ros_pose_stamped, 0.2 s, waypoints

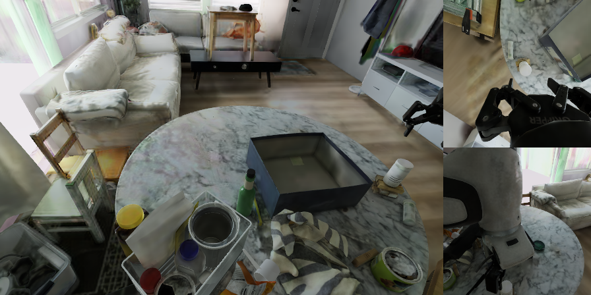R 357 -376 228, -1 1 -100, 95 30 0, 88. Camera 373 423 585, 56 -54 -63, -65 -75 5
pose: {position: {x: 0.3570, y: -0.3765, z: 0.2278}, orientation: {x: -0.590, y: -0.807, z: -0.004, w: 0.006}}
gripper: {position: 0.0884}

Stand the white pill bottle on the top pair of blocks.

finished: true
